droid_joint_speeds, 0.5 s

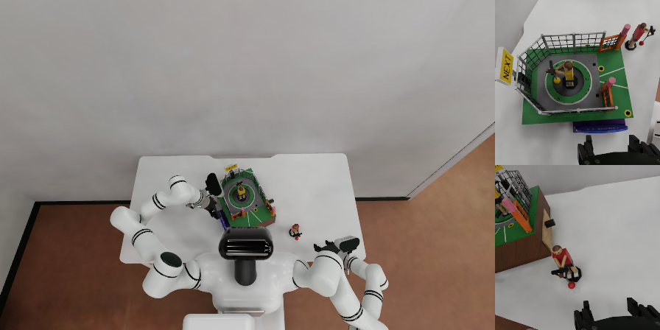R joints -40 93 -85 -94 -85 -59 117, 177 -339 101, 54 38 -75, 30 -92 -25, 58. L joints -45 -77 106 110 102 94 185, 301 136 250, 10 -26 -96, -93 -36 0, 58. Camera -129 -25 1441, 48 2 -88, -1 -100 -2

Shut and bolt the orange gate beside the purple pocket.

[0.00, 0.00, 0.00, 0.00, 0.00, 0.00, 0.00, 0.00, 0.03, 0.02, -0.01, 0.01, -0.01, 0.00, 0.02, 0.00]
